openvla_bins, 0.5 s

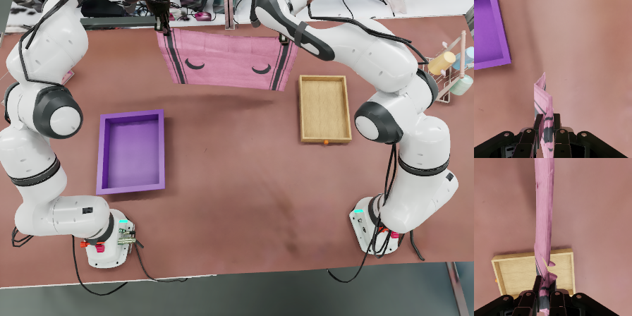R 172 -417 1084, 19 31 93, 10 -95 30, 13. L -249 -452 1082, -1 31 95, 8 -95 31, 13. Camera 1258, -1 -32 -95

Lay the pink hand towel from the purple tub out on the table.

133 126 129 129 132 127 0 132 127 137 128 132 127 0
